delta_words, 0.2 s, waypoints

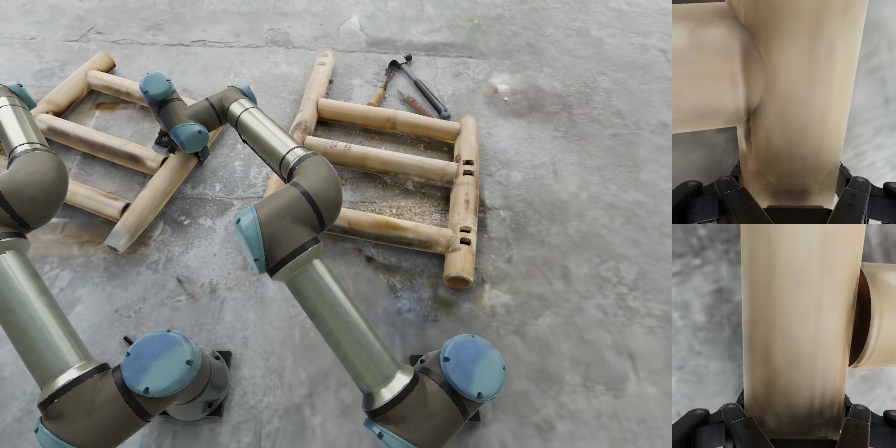R -419 936 805, -7 98 17, -93 -12 35, 71. L -954 932 841, 1 95 30, -90 -12 41, 76. Camera 952, 2 85 52, 100 -2 0

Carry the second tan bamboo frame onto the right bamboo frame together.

R up 4 tipaway 0 close 40 L up 3 close 40
